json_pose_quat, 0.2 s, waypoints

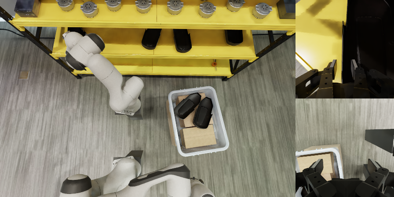R 338 -252 711, 0 -2 -100, -100 0 0, 85. L -492 778 457, -30 39 -87, 79 61 0, 28. Camera 125 4 1648, 0 23 -97, 100 -2 0
{"right": {"position": [0.338, -0.252, 0.711], "rotation": [0.006, 0.707, -0.707, 0.009], "gripper": 0.085}, "left": {"position": [-0.492, 0.778, 0.457], "rotation": [0.229, -0.427, -0.868, -0.113], "gripper": 0.028}}

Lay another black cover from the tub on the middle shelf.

{"left": {"position": [-0.473, 0.757, 0.527], "rotation": [0.222, -0.428, -0.869, -0.110]}}
